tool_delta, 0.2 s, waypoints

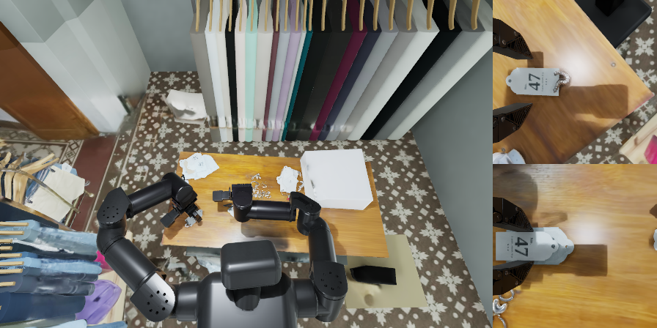R -18 1245 392, 1 100 0, -2 0 100, 43. L -262 1249 357, 0 100 0, -73 -1 68, 66. Camera 1285, 0 89 46, 100 -1 0

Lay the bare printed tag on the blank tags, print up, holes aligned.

R509500503500500500496 L500500508500500500499
